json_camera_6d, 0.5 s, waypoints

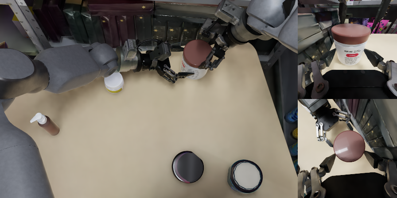R 173 -134 946, -32 22 92, 37 -86 33, 88. L 135 -122 993, 94 -3 35, 17 92 -36, 88. Camera 928, 0 -37 -93
{"right": {"position": [0.173, -0.134, 0.946], "rotation": [-0.869, -0.453, -0.199, 0.375, -0.865, 0.334], "gripper": 0.088}, "left": {"position": [0.135, -0.122, 0.993], "rotation": [0.309, -0.392, -0.867, 0.166, 0.919, -0.357], "gripper": 0.088}}

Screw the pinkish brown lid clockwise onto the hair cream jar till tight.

{"right": {"position": [0.182, -0.149, 0.943], "rotation": [-0.941, -0.141, -0.308, 0.021, -0.932, 0.362], "gripper": 0.088}, "left": {"position": [0.134, -0.123, 0.993], "rotation": [0.309, -0.392, -0.867, 0.166, 0.919, -0.357], "gripper": 0.080}}
